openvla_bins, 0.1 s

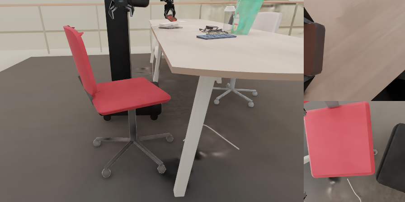R -177 -491 1252, 11 91 40, 93 -23 27, 106. L 177 -820 2020, 7 98 17, -80 -4 59, 73. Camera 202, -1 -91 -41

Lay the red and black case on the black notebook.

106 130 117 126 128 128 255 127 125 140 139 134 127 75
